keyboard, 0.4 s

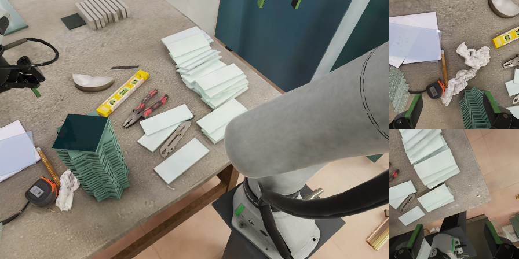R 210 388 675, -14 99 -3, 97 14 19, 91. L -377 445 397, -16 96 25, 81 -2 58, 91. Camera 710, 0 80 59, 100 -1 0

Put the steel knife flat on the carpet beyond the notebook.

R> d6 f2 w2 k1 L> d28 f19 w35 k2 l1
